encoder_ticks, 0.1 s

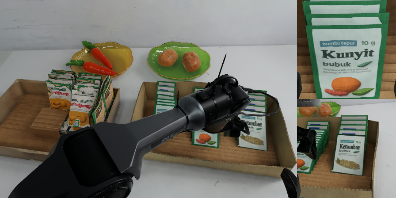R joints 4 -1 2 -1 18 7, 178 -280 140, 96 7 -27, 5 -100 -8, 100. L joints -55 139 -126 15 65 -49, 353 -132 49, 34 -8 -94, -19 -98 1, 88. Camera 6 22 530, 70 1 -72, -1 -100 -2
2092,2032,2070,2034,2253,2123,100,1426,3630,619,2217,2788,1491,88

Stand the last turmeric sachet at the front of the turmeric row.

2092,2032,2070,2034,2253,2123,100,1429,3624,624,2213,2789,1496,89
